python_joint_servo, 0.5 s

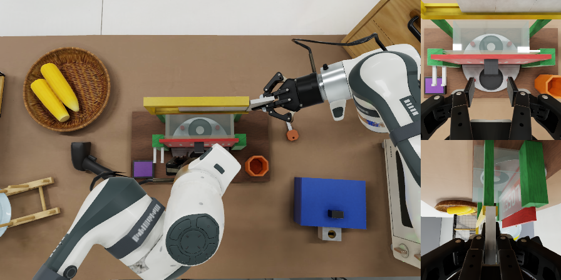R joints 2 33 3 -83 60 100 66, 665 -105 177, -14 86 -49, -99 -16 -1, 11. L joints -28 1 -11 -116 19 134 -49, 531 47 195, 38 2 -93, 0 -100 -3, 50. Camera 484 11 870, 13 1 -99, -1 -100 -1
right.servo_j([0.030, 0.575, 0.048, -1.453, 1.049, 1.740, 1.160])
right.gripper.move(0.011)
left.servo_j([-0.492, 0.019, -0.198, -2.033, 0.338, 2.343, -0.850])
left.gripper.move(0.050)

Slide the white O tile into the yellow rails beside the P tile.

right.servo_j([0.043, 0.569, 0.051, -1.477, 1.061, 1.785, 1.165])
right.gripper.move(0.000)
